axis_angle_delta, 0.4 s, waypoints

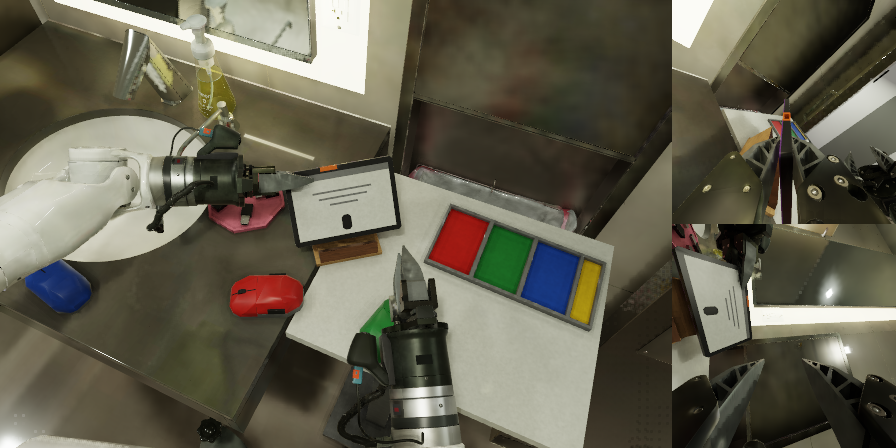R 407 -94 169, 94 21 26, -26 -6 96, 40. L 551 60 118, 24 -96 -11, -66 -25 71, 10. Camera 85 -56 705, 56 8 -83, 15 -99 0

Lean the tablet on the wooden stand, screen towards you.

right position: 0.0 0.0 0.0; rotation: -0.26 0.66 -0.71 0.1; gripper: 4.0
left position: 0.5 0.5 -1.6; rotation: -0.59 -0.16 0.79 0.1; gripper: 0.0
